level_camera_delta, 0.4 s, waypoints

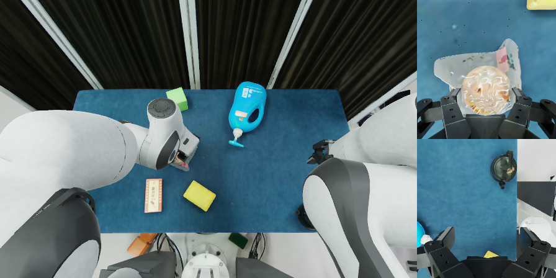R 258 534 118, -1 100 0, -6 0 -100, 85. L -113 803 285, 0 100 -1, -55 -1 -84, 59. Camera 835, 0 92 39, 100 0 0

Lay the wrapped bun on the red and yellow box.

L500458501500501500501
